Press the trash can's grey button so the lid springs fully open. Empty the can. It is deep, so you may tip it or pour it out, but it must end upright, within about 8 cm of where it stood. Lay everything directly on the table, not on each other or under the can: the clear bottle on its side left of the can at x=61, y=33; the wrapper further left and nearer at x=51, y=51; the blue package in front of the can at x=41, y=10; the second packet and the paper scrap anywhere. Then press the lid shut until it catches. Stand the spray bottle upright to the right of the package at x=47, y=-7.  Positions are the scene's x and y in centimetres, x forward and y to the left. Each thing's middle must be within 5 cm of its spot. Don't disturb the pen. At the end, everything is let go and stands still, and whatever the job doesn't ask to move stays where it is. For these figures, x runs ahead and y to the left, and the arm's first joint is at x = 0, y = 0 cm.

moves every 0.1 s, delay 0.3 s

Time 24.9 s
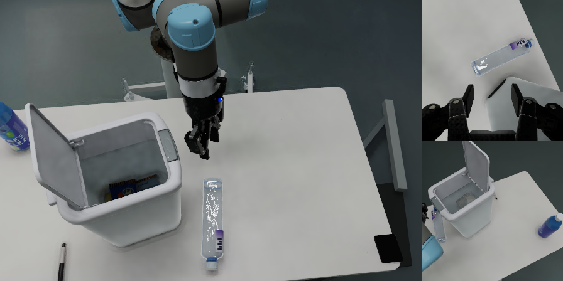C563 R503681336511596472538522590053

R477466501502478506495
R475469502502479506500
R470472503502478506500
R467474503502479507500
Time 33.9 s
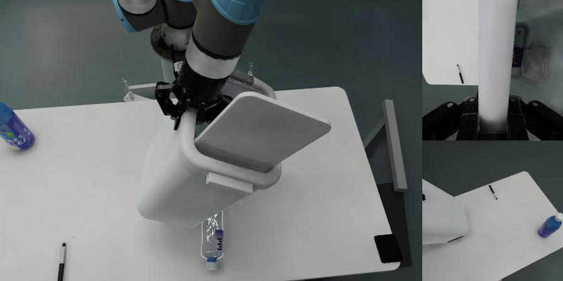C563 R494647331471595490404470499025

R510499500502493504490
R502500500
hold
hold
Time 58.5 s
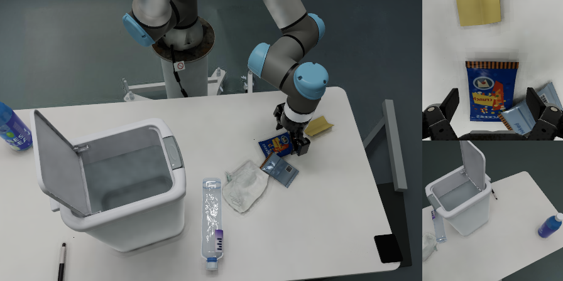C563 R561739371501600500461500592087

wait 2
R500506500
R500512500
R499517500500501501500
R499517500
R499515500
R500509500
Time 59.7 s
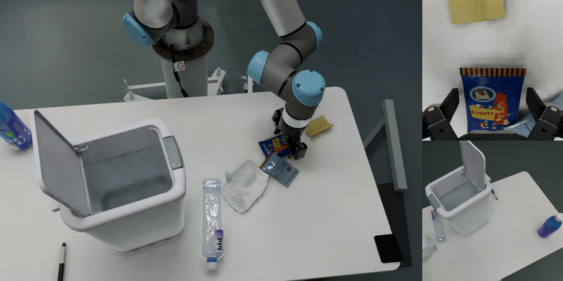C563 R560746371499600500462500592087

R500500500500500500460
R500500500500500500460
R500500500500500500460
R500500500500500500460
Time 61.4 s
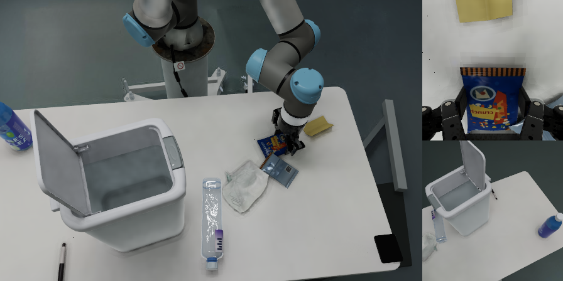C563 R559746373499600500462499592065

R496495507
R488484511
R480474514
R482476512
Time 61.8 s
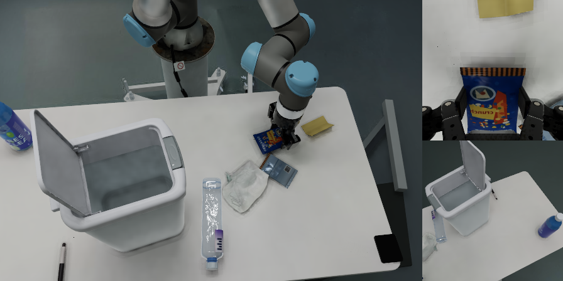C563 R556744377499600500462499592065

R492489504
hold
hold
hold
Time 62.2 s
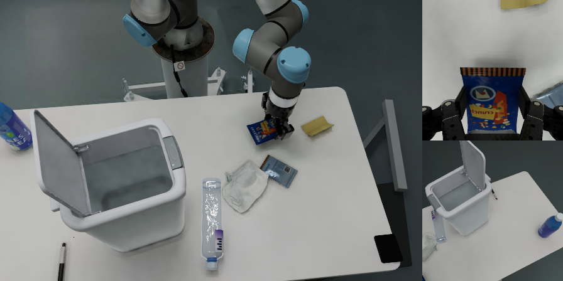C563 R551737381499600500462500592065

R490500496500502500490
R464502488500506500490
R427504480500512500490
R394505478500518500490
R372506484500522499490
R364507497500524499490
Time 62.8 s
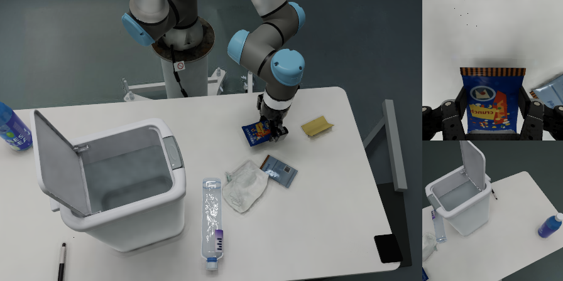C563 R544738378499600500466499594065

R367507511499524499490
R384506521499522500490
R409505524500517500490
R443503519500511500490
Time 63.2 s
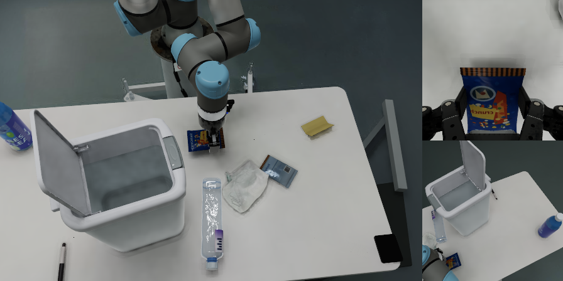C563 R499740373500600501492499600065

R475501510500505500490
R495500503
hold
hold
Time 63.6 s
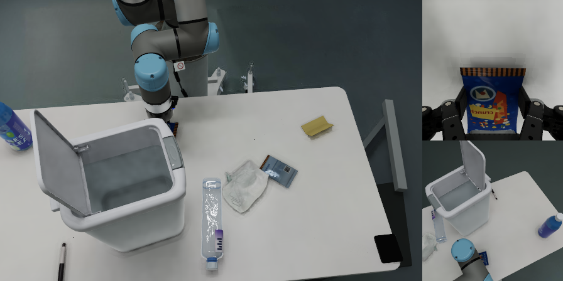C563 R469742380500600500512500599065

hold
R500505499
R500510499
R500512500
R500509500
R500504500
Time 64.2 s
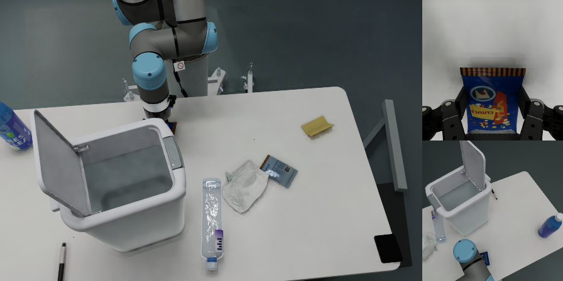C563 R468743380500600500513500599065

R500502500
R500500501500500500516
R500500500500500500516
R500500500500500500516
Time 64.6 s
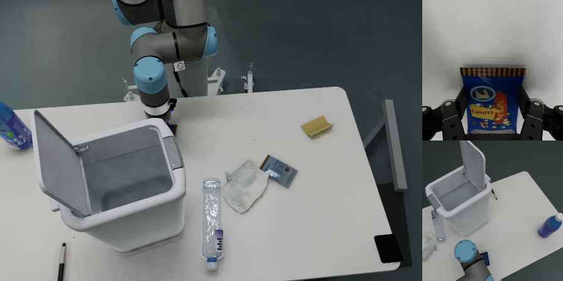C563 R468746380500600500513500599065

R500500500500500500512
hold
hold
hold
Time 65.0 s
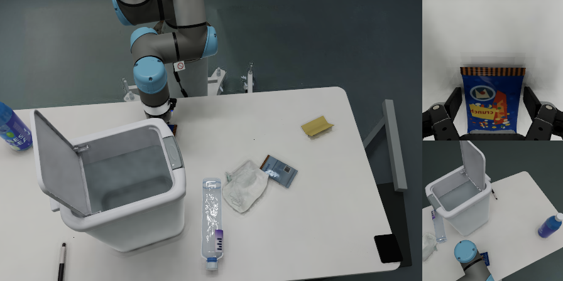C563 R468746380500600500513500599081

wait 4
R502485499500501500492
R505469498500502500492
R510466494499505500473
R514477493499506500480
R516487492500507500462
R517487492500507500478
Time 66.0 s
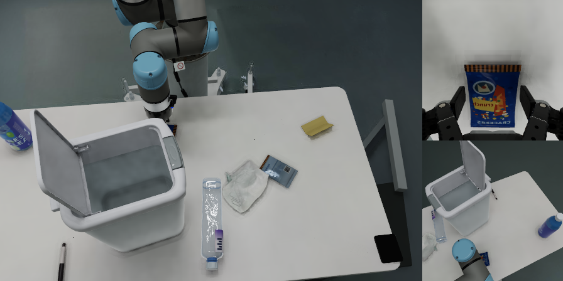C563 R469741380500600501514500599074

R511492494500505500482
R505496497
hold
hold
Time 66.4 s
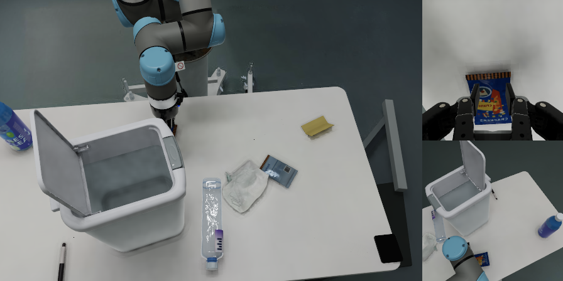C563 R475734377500600500523500597037

hold
R501500499
R505500496500503500500
R512500491500507500500
R519500486500511500500
R525501483500514500500
R529501481500516500500
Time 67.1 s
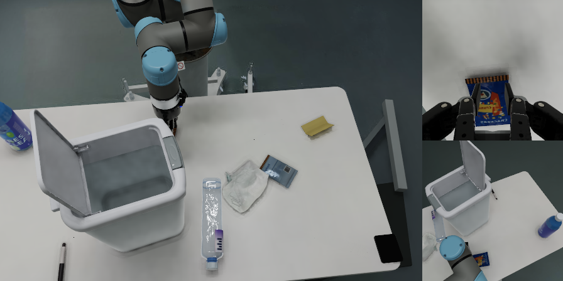C563 R476734376500600500526500597035

R534502479500518500500
R538502478500520500500
R541503479500521500500
R543503480500522500500
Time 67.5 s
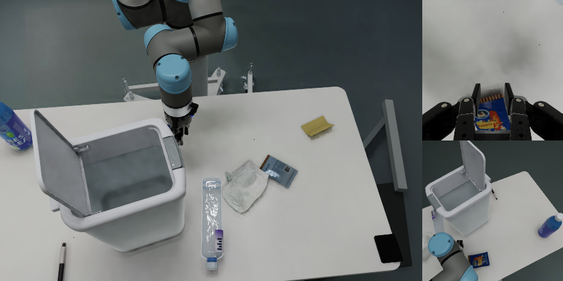C563 R485734370500600500542500591035

R544504481500522500500
R543504483500521500500
R542505485500520500500
R539505487500518500500
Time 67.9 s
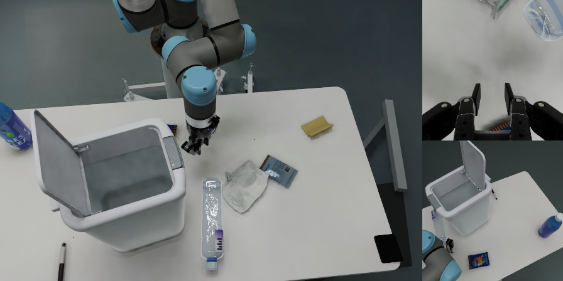C563 R500735363500600500565500576035

R535505489501516500500
R529504492501513500500
R523503495500510500500
R515502498500506500500
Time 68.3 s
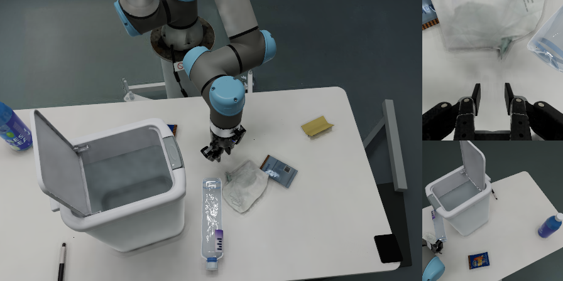C563 R513736358500600500580500560035

R507501499
R502501499
hold
hold
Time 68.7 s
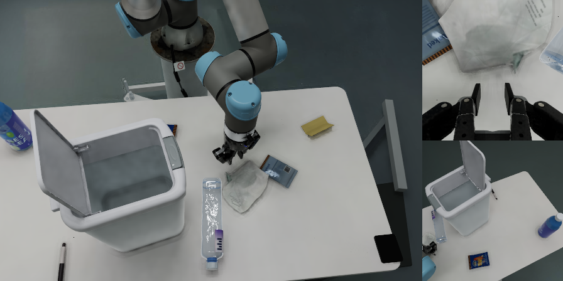C563 R522737356500600500587500549035

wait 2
R502505498
R503510496
R504515494500501500500
R504515493
R505515493
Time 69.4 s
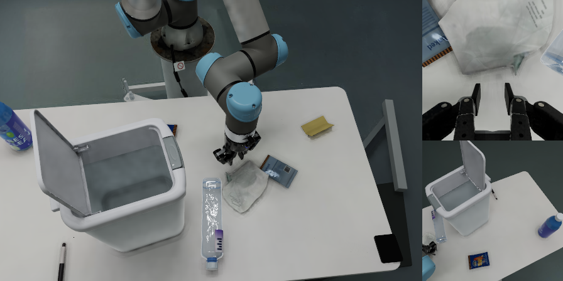C563 R522738355500600500588500548035

R503510495
R504505493
R506501489
R508501486500499499500
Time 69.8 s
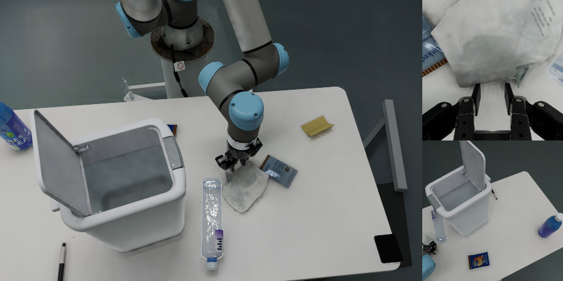C563 R524743353500600500588500548035

R508501486
R507500486
R507500485
R505500489
